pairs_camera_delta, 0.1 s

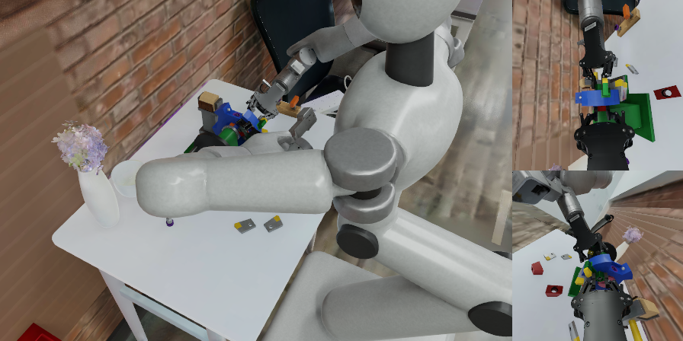R -6 -147 1241, -55 70 -45, -73 -67 -13, 20. L -30 -100 1196, -43 -30 85, 44 75 49, 20. Camera 983, 0 -68 -73

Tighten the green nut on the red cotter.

R: position x=-2 y=+2 z=+1 rotation rx=-3.4 ry=+6.1 rz=-5.9 grip=-20 | L: position x=+0 y=+0 z=+0 grip=-5
